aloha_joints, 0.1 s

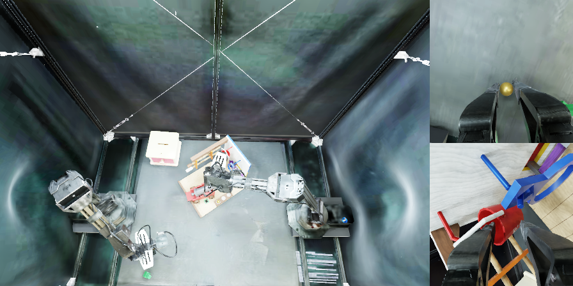R joints -12 31 -15 -47 90 -160, 244 -53 155, 68 -34 -65, -61 23 -76, 30. L joints -47 -7 49 20 44 -83, -154 259 53, 10 -23 -97, -93 -37 -1, 15. Camera -209 9 1248, 44 -1 -90, 2 -100 2
[-0.820, -0.116, 0.859, 0.351, 0.768, -1.445, 0.24, -0.209, 0.547, -0.261, -0.816, 1.573, -2.796, 0.48]

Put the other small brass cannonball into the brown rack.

[-0.811, -0.117, 0.856, 0.351, 0.771, -1.442, 0.00, -0.171, 0.551, -0.316, -0.807, 1.623, -2.816, 0.49]
